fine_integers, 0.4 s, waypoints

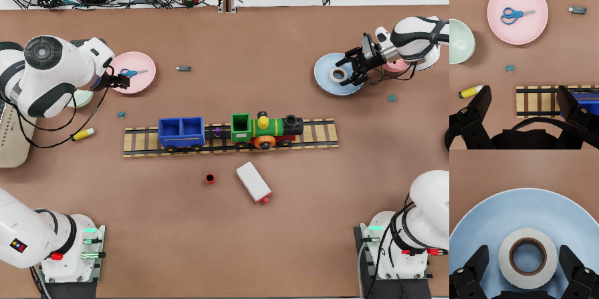R 610 -435 26, -3 70 -71, 100 4 0, 87. L 426 371 245, 38 1 -92, 3 -100 0, 87. Camera -94 16 1035, 36 1 -93, -1 -100 -1
61039,-43474,2583,-17242,-17924,-7027,8708,42628,37113,24496,-30810,-422,-6096,8744

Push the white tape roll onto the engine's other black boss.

61473,-43217,1752,-17448,-17824,-7197,8732,42628,37113,24497,-30741,-510,-6125,8760
